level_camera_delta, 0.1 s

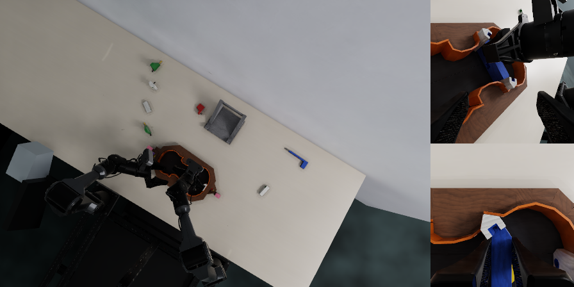R -109 1272 -29, 20 94 28, 82 0 -57, 21. L -234 1211 -39, 84 50 -22, 22 -67 -71, 80. Camera 1314, -1 100 8, 100 1 0

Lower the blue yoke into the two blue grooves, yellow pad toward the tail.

R500504499501500500479 L500500500500500500501
